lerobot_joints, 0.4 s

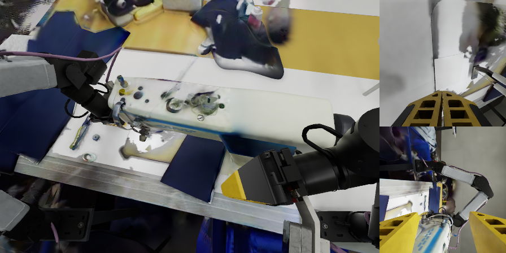R joints 63 64 41 7 -38 -97, 73 -49 269, -19 95 -23, 1 23 97, 60. L joints -17 111 71 -53 26 -6, 291 240 44, -18 -41 -90, -15 -89 43, 0. Camera 56 4 563, 39 4 -92, 0 -100 -4
{"right_j1.pos": 62.7, "right_j2.pos": 64.4, "right_j3.pos": 41.3, "right_j4.pos": 6.7, "right_j5.pos": -37.7, "right_j6.pos": -96.8, "right_grip.pos": 63, "left_j1.pos": -17.3, "left_j2.pos": 111.0, "left_j3.pos": 70.9, "left_j4.pos": -52.8, "left_j5.pos": 26.2, "left_j6.pos": -6.1, "left_grip.pos": 0}

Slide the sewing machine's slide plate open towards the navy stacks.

{"right_j1.pos": 62.7, "right_j2.pos": 64.4, "right_j3.pos": 41.3, "right_j4.pos": 6.7, "right_j5.pos": -37.7, "right_j6.pos": -96.8, "right_grip.pos": 64, "left_j1.pos": -21.1, "left_j2.pos": 113.8, "left_j3.pos": 67.4, "left_j4.pos": -43.9, "left_j5.pos": 26.1, "left_j6.pos": -10.6, "left_grip.pos": 0}
